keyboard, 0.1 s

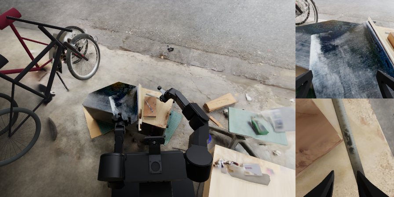R 122 1177 717, -35 91 22, 65 6 76, 34. L -211 1146 547, -2 34 94, 100 0 2, 99. Camera 1225, 0 85 52, 100 1 0

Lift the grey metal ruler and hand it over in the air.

R> a3 w1 i1 q4 j1 z5 L> x1
